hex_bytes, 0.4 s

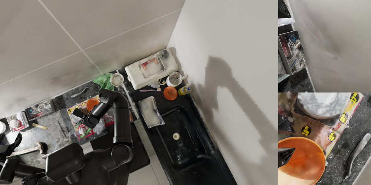R -385 1432 47, -16 93 34, 56 -20 80, 30. L -851 1198 -99, -5 58 81, 100 1 5, 103. Camera 1490, 0 99 14, 100 0 0

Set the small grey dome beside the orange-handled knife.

8047FD7FE7FC80681A980800800800800800800000
